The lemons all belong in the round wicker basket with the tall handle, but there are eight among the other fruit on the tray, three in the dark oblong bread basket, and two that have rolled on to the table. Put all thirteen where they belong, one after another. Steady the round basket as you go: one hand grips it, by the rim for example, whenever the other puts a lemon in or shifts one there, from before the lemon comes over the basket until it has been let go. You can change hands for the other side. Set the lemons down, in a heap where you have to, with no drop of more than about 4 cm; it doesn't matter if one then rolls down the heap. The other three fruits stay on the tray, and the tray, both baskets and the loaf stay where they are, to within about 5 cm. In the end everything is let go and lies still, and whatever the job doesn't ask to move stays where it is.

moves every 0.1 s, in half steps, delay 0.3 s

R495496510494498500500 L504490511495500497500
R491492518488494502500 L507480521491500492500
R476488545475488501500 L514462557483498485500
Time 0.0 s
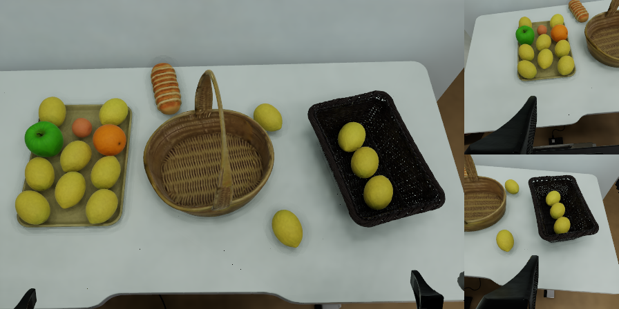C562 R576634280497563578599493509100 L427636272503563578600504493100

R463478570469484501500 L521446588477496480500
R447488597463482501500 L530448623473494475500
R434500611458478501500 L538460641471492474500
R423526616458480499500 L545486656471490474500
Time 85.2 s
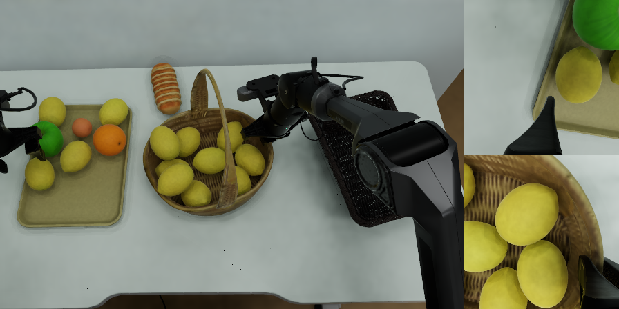C562 R523698366485598511591509540008 L398689345511599503594489531070

R510510486495500497504 L503492501
R510510486495500497500 L501492502
R510510486495500497490 L500494500
R510510484494500495492 L500494500
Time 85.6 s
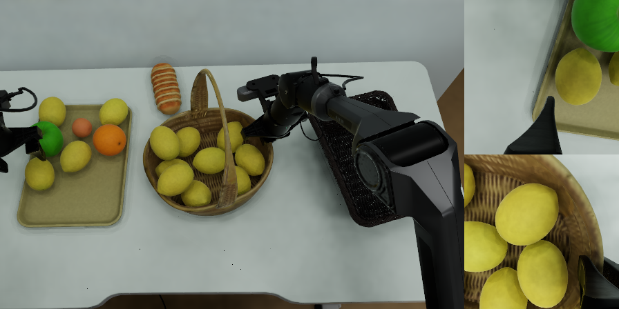C562 R523698366485598511591509540008 L398689346511599504594488531070

R510510486495500497504 L500494500
R510510486495500497500 L500496500
R510510484494500495490
R510510486494500495492
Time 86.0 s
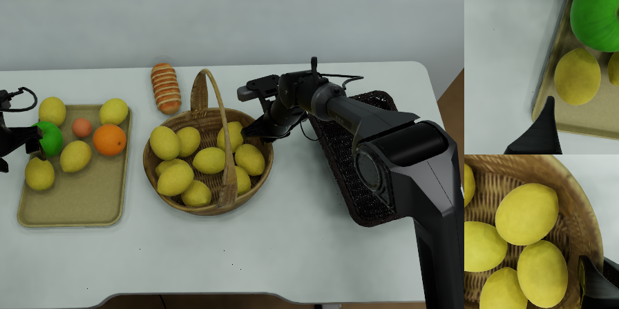C562 R523698366485598511591509540008 L398689346511599504595488530070

R510510484495500497504
R510510484495500497500 L503514501
R510510486495500497490 L505530503
R510510486494500495492 L508560504
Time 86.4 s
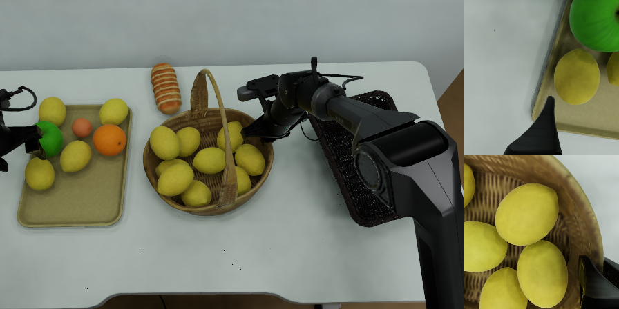C562 R523698366485598511591509540008 L398689346511599504595488530070

R510510484494500495504 L510586505
R510510484493500498500 L512590505
R510510486493500498490 L509582503
R510510486494500495492 L508560504
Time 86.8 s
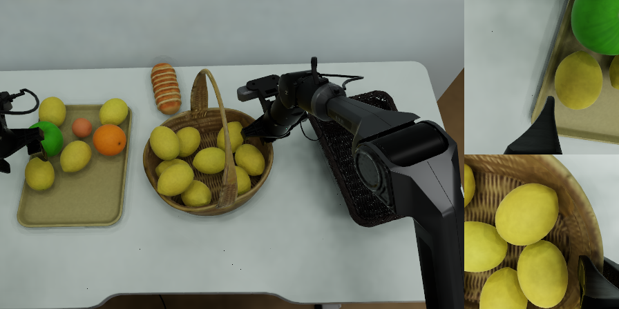C562 R523698366485598511591509540008 L399695346511599505594488531070

R510510484494500495504 L506546505
R510510484495500497500 L505532503500500500470
R510510486495500497490 L504522501500500500470
R510510486492500496492 L504516501498500501482
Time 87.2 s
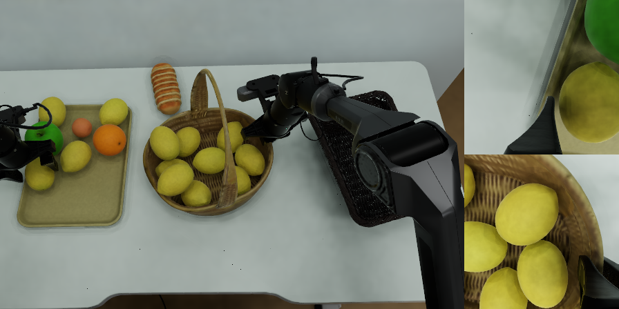C562 R523698366485598511591509540008 L400705347511599505594488531064

R510510484492500496504 L504514501498500501484
R510510484495500497500 L504514501498500501485
R510510484495500497490 L504514501500502500485
R510510486494500495492 L503514501
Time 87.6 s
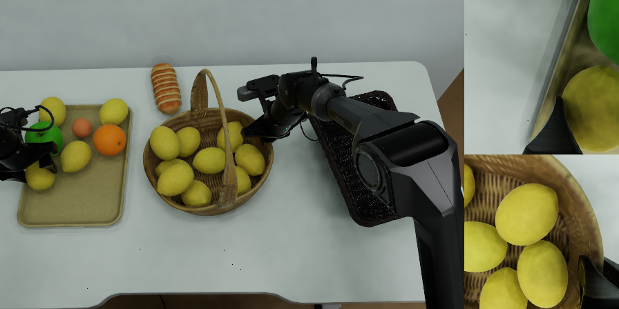C562 R523698366485598511591509540008 L400705347512599505594488531056

R510510486492500496504 L503512501
R510510484493500498500 L503512501
R510510484495500497500 L503512501
R510510486494500495490 L500494500
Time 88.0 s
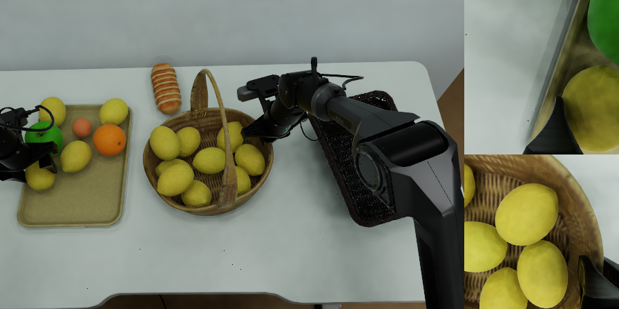C562 R523698366485598511591509540008 L400705347512599505594488531056

R510510486492500496492 L497476499499500498490
R510510484493500498504 L505446496497496497490
R510510484495500497500 L511414494496492493490
R510510484494500495490 L547392498493476483490
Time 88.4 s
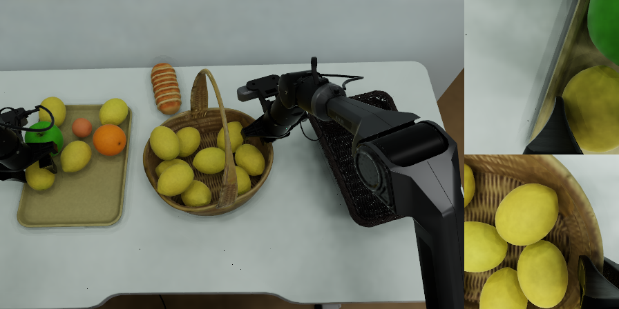C562 R523698366485598511591509540008 L400705347512599505594488531056

R510510486494500495492 L583384503490464476490
R510510484493500498504 L626402507486452469490
R510510484493500498500 L650418509483448466490
R510510484494500495500 L661428512482446470490
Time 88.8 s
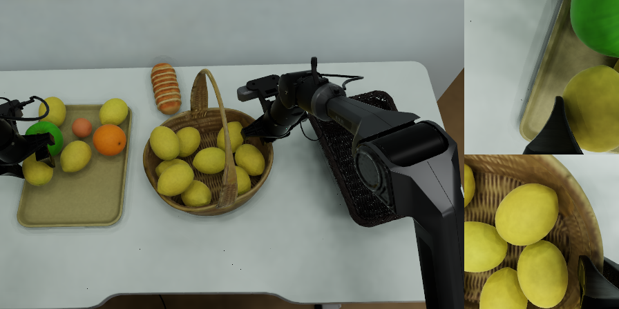C562 R523698366485598511591509540008 L408692347519598502588482543056

R510510486494500495490 L664430513481448472490
R510510486493500498492 L664430513483448478490
R510510484493500498504 L662430514482450483490
R510510484494500495500 L660434510483452486490
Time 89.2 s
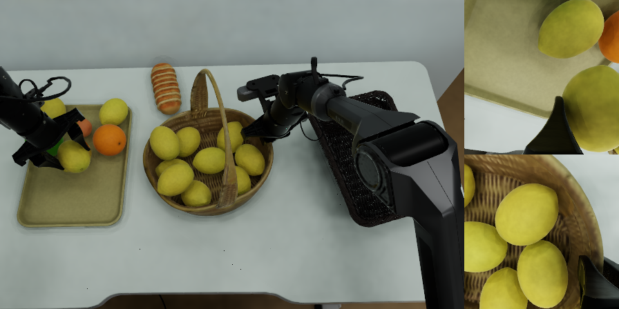C562 R523698366485598511591509540008 L431684348532595500572476565056

R510510484494500495500 L659438506482454489490
R510510484492500496490 L659452498486456494490
R510510486493500498492 L660462494487456500490
R510510484493500498504 L650496484492462507490
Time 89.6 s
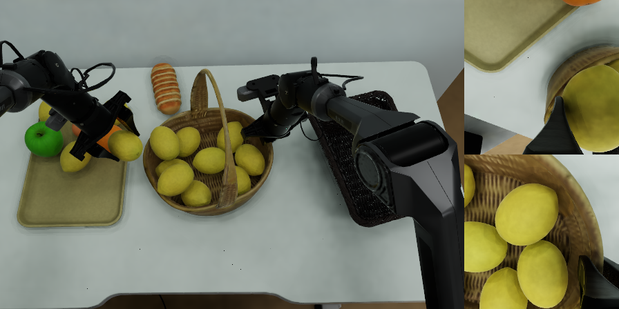C562 R523698366485598511591509540008 L457677350538593499551480584056

R510510484494500495500 L640526479496466514490
R510510486494500495500 L603562480497476516490
R510510484493500498490 L570580484498484515490
R510510484493500498492 L537572497501492510490
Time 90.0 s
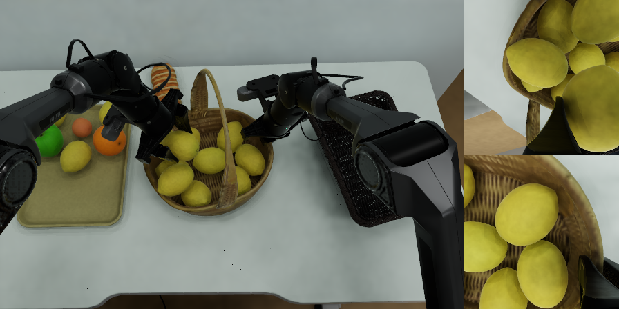C562 R523698366485598511591509540008 L484676346536593500533488593056

R510510486494500495504 L519556507504494507490
R510510486494500495500 L510536512505496503490
R510510484493500498490 L504522511
R510510484493500498492 L499510511503500501516
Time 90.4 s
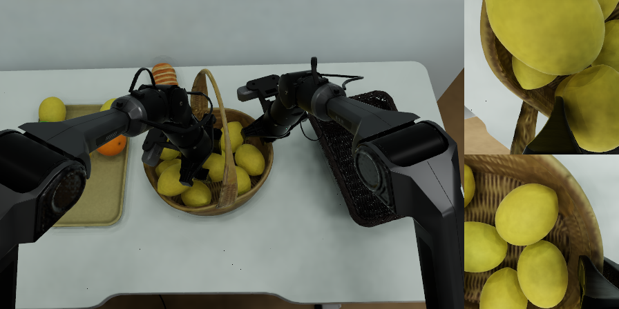C562 R523698366485598511591509540008 L494690343528596500528492596056

R510510484494500495504 L499502509503500501516
R510510484494500495500 L498496507503502501511
R510510484493500498490 L498494507
R510510486493500498492 L497494505
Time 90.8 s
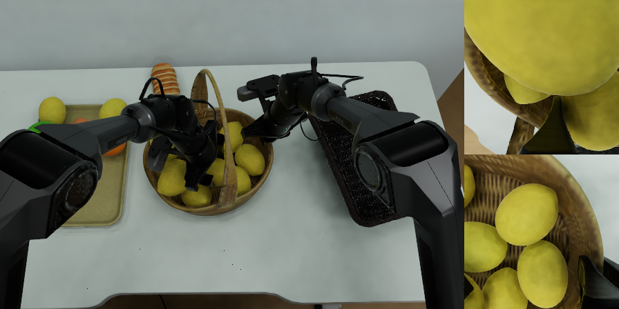C562 R523698366485598511591509540008 L495693343528596501527491596069

R510510484492500496504 L497494505
R510510484492500496500 L497494505
R510510484492500496490 L497494505
R510510484493500498492 L499496503
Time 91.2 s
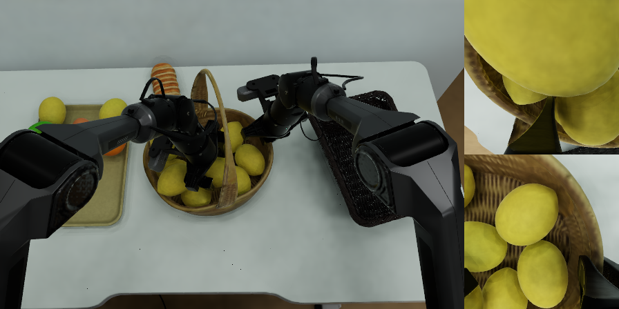C562 R523698366485598511591509540008 L495693343528596501528491596070

R510510484493500498504
R510510484492500496500
R510510486494500495500
R510510486495500497490 L496482501
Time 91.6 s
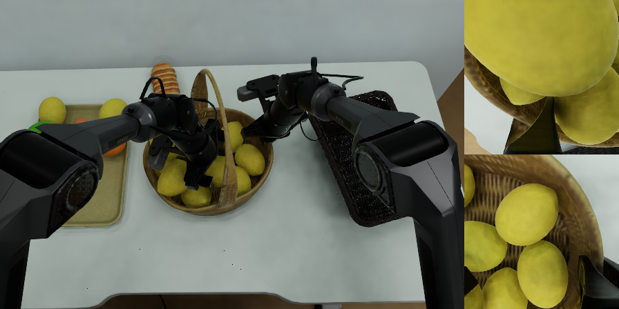C562 R523698366485598511591509540008 L495693344528596502528490595070

R510510484493500498492 L494466500
R510510484492500496504 L480436502501500496500
R510510486494500495500 L468412504500502492500
R510510486493500498490 L430402518502512487500
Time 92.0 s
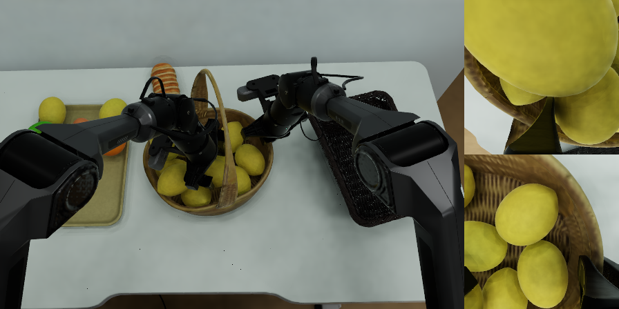C562 R523698366485598511591509540008 L495691344528596502529489595070

R510510484493500498492 L396406529505522482500
R510510484492500496504 L368428541510534484500
R510510484494500495500 L358450547513542489500
R510510484492500496500 L355470552520550498500
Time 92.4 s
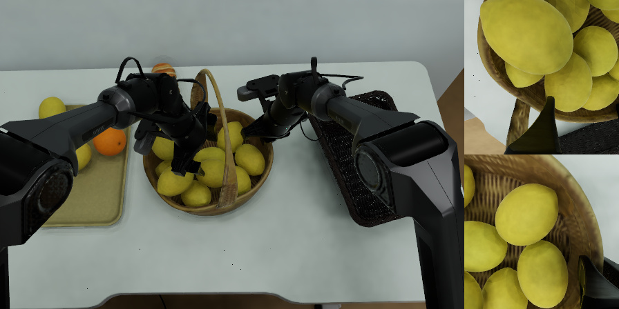C562 R523698366485598511591509540008 L483676349534594503534484593070

R510510484493500498490 L352482557525556505500
R510510484492500496492 L352496557527558512500
R510510484494500495504 L349510554527560519500
R510510484493500498500 L347516553527560527507
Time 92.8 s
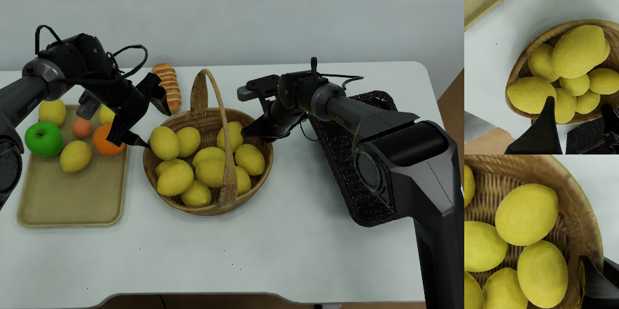C562 R523698366485598511591509540008 L458670360536593506556473579070

R510510484493500498500 L345516553529560531507
R510510484492500496490 L344514551526560536506
R510510484492500496492 L342512550525558538500
R510510484492500496504 L344520549522556543500
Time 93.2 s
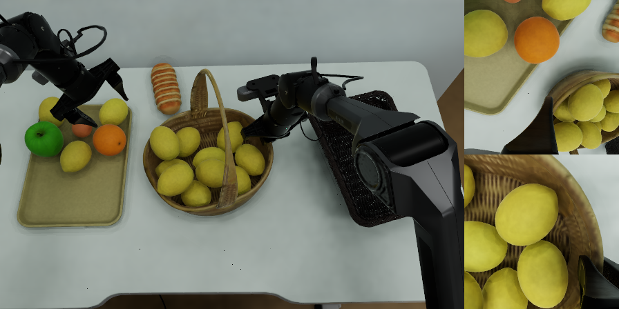C562 R523698366485598511591509540008 L436672368527596511579471555076

R510510484492500496500 L346528551521554546500
R510510484493500498500 L378558545515544539500
R510510484493500498490 L408582541512534532500
R510510484492500496492 L448584533508520518500
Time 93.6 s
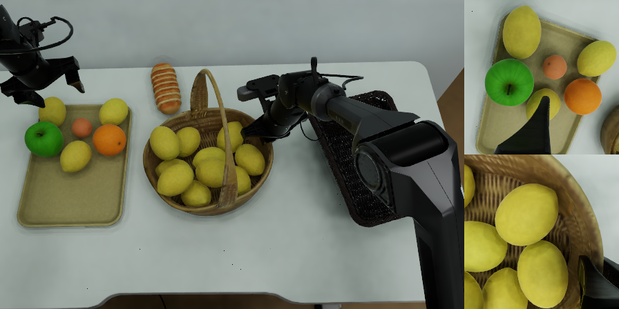C562 R523698366485598511591509540008 L411674377511598518596485524078

R510510486494500495504 L477574526506510511500
R510510484492500496500 L493542517504504505500
R510510484493500498500 L497518511
R510510484492500496490 L499502511
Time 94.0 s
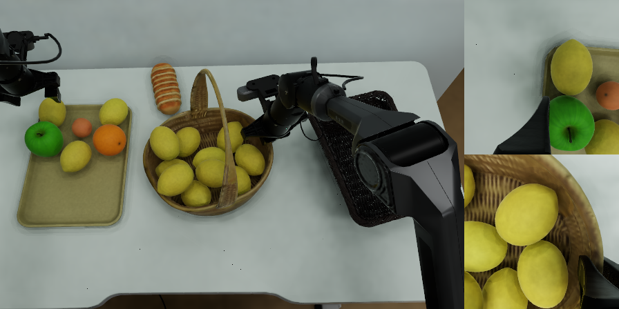C562 R523698366485598511591509540008 L399687381501598520600497509078

R510510484494500495492 L500500508
R510510484492500496504 L502500508
R510510484493500498500 L504502505
R510510484493500498500 L503502503
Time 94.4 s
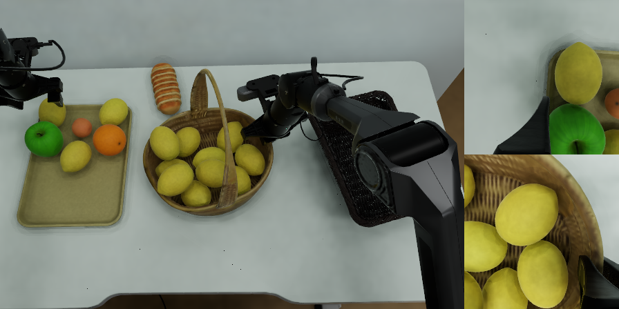C562 R523698366485598511591509540008 L399689382500598521600498509078

R510510484492500496490 L503502503
R510510484492500496492
R510510484492500496504
R510510484492500496500
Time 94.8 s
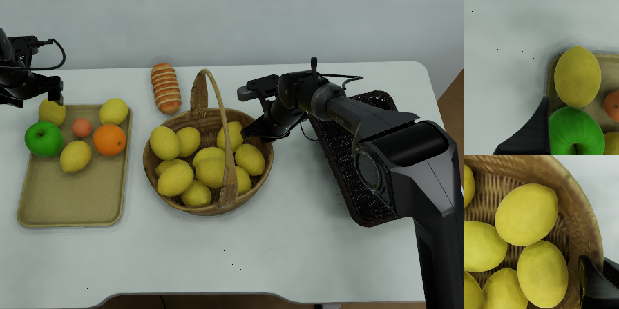C562 R523698366485598511591509540008 L399689383500597523600498509078

R510510484493500498500
R510510484492500496490
R510510484492500496492 L499514504
R510510484492500496504 L499530509
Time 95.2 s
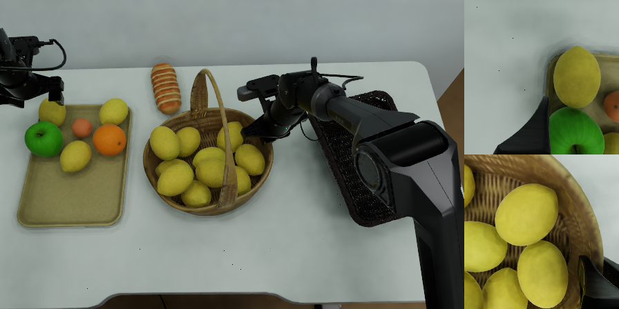C562 R523698366485598511591509540008 L399689383500597522600498509078

R510510484492500496500 L498558515
R510510484493500498500 L500576519
R510510484492500496490 L500574519
R510510484492500496492 L499566517
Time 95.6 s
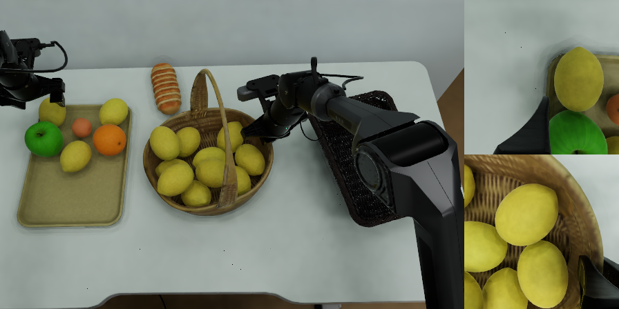C562 R523698366485598511591509540008 L399694384500598522600498509078

R510510484493500498504 L500544515
R510510484493500498500 L500528513
R510510484492500496500 L499512509502502499462
R510510484492500496490 L498504507502502499462
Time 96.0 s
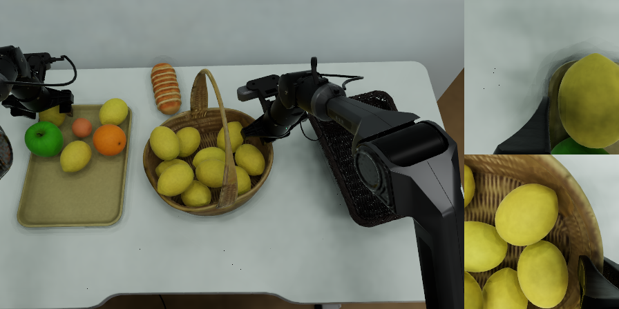C562 R523698366485598511591509540008 L399706386500598521600498509078

R510510484492500496492 L499500504502500499475
R510510484492500496504 L498502501500500500484
R510510484492500496500 L498502501500498500484
R510510484493500498500 L498502501500498500485
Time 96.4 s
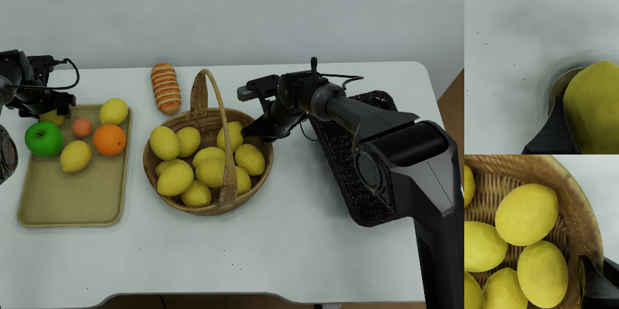C562 R523698366485598511591509540008 L399708387500598522600499507056

R510510484492500496490
R510510484494500495492
R510510484492500496504
R510510484493500498500
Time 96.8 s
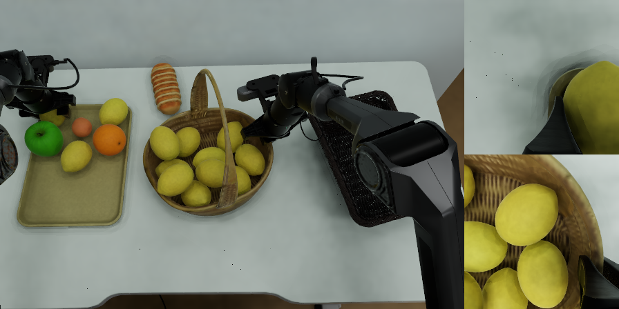C562 R523698366485598511591509540008 L399708387500598522600499507056

R510510484493500498500 L499484498
R510510484492500496490 L499466498
R510510484492500496492 L506438498501496497490
R510510484492500496504 L512410498503494497490
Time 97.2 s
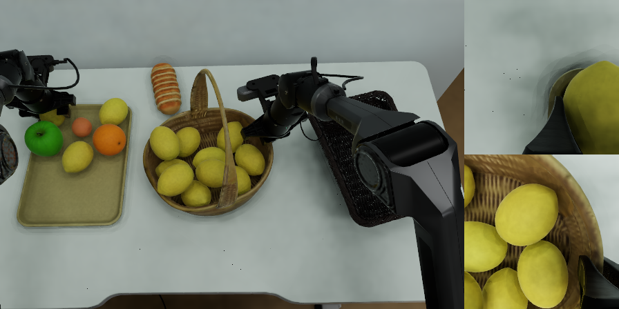C562 R523698366485598511591509540008 L399708387500597522600499507056

R510510484492500496500 L547382498509484489490
R510510484492500496500 L582372493512474484490
R510510484492500496490 L624388482516466476490
R510510484492500496492 L650408476519460473490
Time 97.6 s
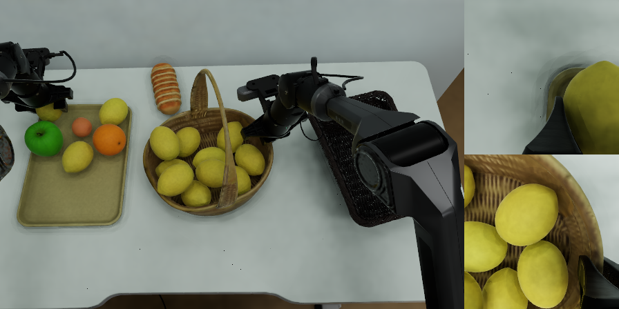C562 R523698366485598511591509540008 L400698387499597524599498511056

R510510484492500496504 L660430456516460472490
R510510484493500498500 L657442440514462472490
R510510484492500496500 L650450423511466476490
R510510484492500496490 L645452414510466478490
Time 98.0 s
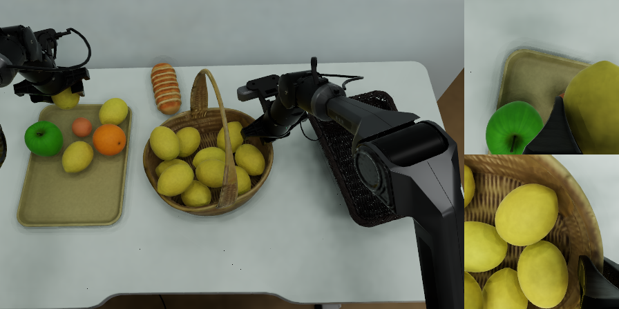C562 R523698366485598511591509540008 L421683383505595531595486529056

R510510484492500496492 L641458409504468480490
R510510484492500496504 L636464407502470480490
R510510484493500498500 L633474410496468482490
R510510484492500496500 L632484414494466481490
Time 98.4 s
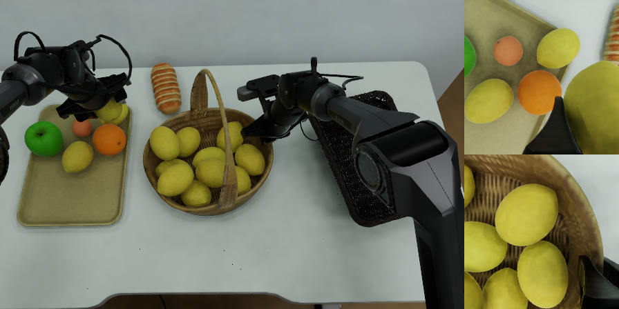C562 R523698366485598511591509540008 L449676367510593536584473547056

R510510484492500496490 L629508445488462481490
R510510484492500496492 L628528472481458481490
R510510484492500496504 L600554506478458484490
R510510484492500496500 L575574525476462489490
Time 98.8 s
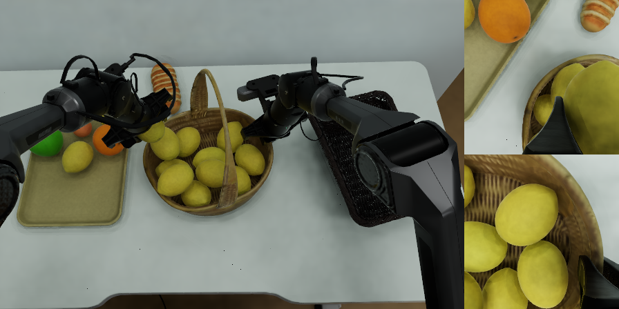C562 R523698366485598511591509540008 L469675356512593535573468561056

R510510484493500498500 L539572523479474494490
R510510484492500496490 L520564517484482497490
R510510484492500496492 L509544503489490497490
R510510484492500496504 L504530499493494498490
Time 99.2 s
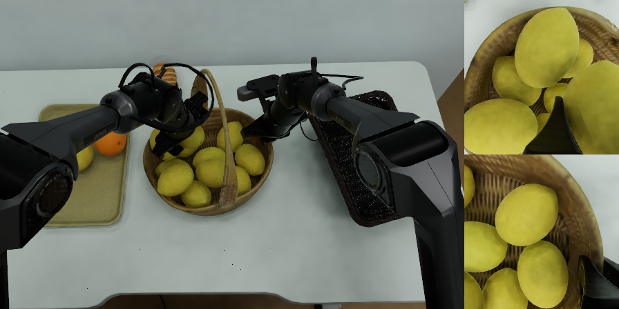C562 R523698366485598511591509540008 L483687360511596527556471578056

R510510484492500496500 L499516496496496499515
R510510484492500496500 L497508497497498499515
R510510484492500496490 L497504499497498499512
R510510484492500496492
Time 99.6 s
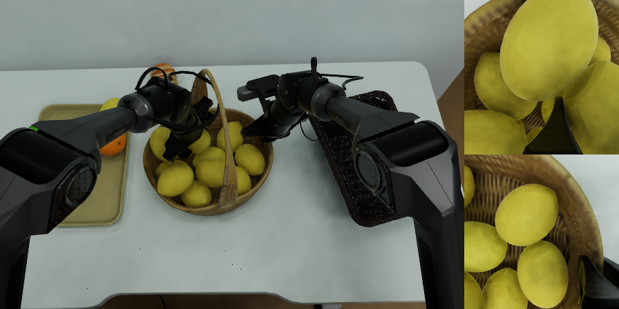C562 R523698366485598511591509540008 L484692361511596524554474580064

R510510484492500496504
R510510484492500496500
R510510484493500498500
R510510484492500496490
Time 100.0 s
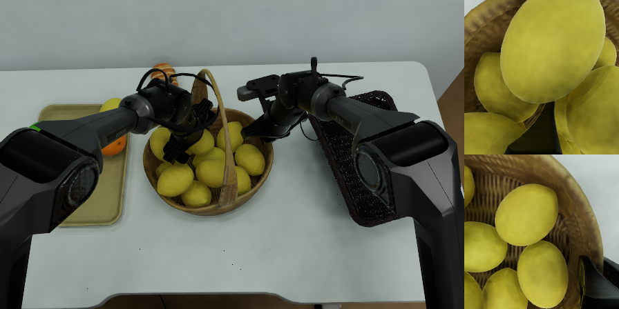C562 R523698366485598511591509540008 L484693360511596524553474581070

R510510484492500496492
R510510484492500496504
R510510484492500496500
R510510484492500496500 L499482496
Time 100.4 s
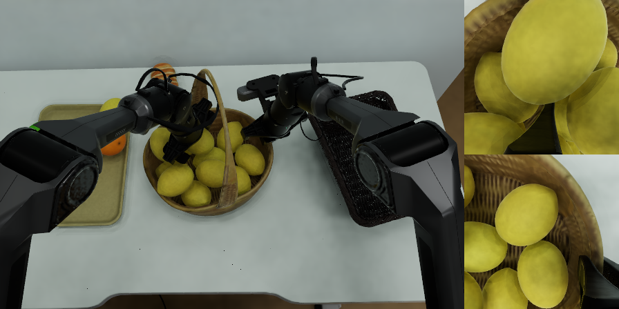C562 R523698366485598511591509540008 L484693361511596524552474581070

R510510484492500496490 L500466494
R510510484492500496492 L485438480504512505500
R510510484492500496504 L471416467505524509500
R510510484492500496500 L437420459508546518500
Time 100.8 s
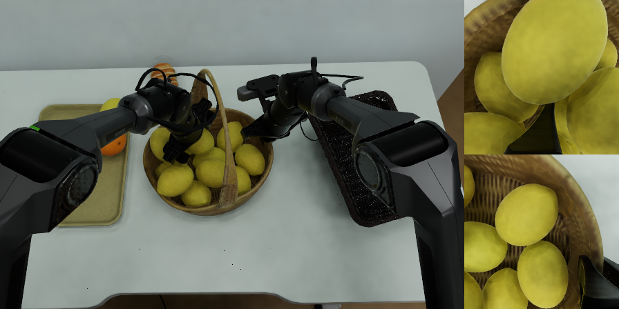C562 R523698366485598511591509540008 L484692361512596524552473581070

R510510484492500496500 L410438455508560527500
R510510484492500496490 L390458470507568529500
R510510484492500496492 L379470488508570531500
R510510484492500496504 L383474516507570529500
